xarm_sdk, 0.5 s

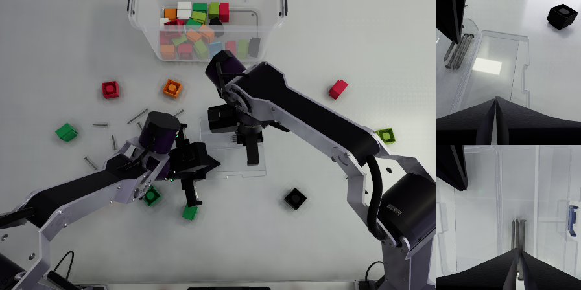R 322 -48 31, 0 1 -100, 100 4 0, 2. L 262 22 14, 14 -68 -72, -98 -18 -2, 0. Camera 119 6 751, 24 1 -97, -3 -100 -2
right.set_servo_cartesian([321.7, -47.9, 31.2, -179.9, -0.7, 92.3])
right.set_gripper_position(21)
left.set_servo_cartesian([261.7, 22.5, 13.8, -178.7, -43.7, -80.4])
left.set_gripper_position(0)

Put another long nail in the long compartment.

right.set_servo_cartesian([323.0, -49.6, 25.0, -179.9, -0.4, 92.5])
right.set_gripper_position(0)
left.set_servo_cartesian([258.5, 26.7, 8.0, -179.7, -42.3, -79.2])
